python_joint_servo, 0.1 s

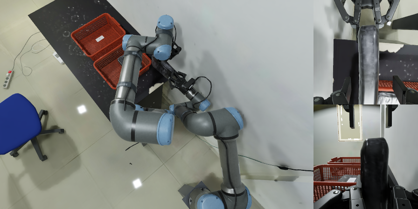R joints -27 -150 -89 66 123 3, 345 394 882, -10 99 10, 99 10 0, 33. L joints -46 -70 -116 -84 90 127, 337 451 974, 0 0 -100, -99 -11 0, 61. Camera -105 -21 1969, 22 26 -94, 77 -64 0
right.servo_j([-0.472, -2.614, -1.560, 1.149, 2.145, 0.048])
right.gripper.move(0.033)
left.servo_j([-0.799, -1.221, -2.030, -1.463, 1.568, 2.223])
left.gripper.move(0.061)

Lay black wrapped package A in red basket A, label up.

right.gripper.move(0.000)
left.servo_j([-0.798, -1.240, -2.115, -1.360, 1.570, 2.224])
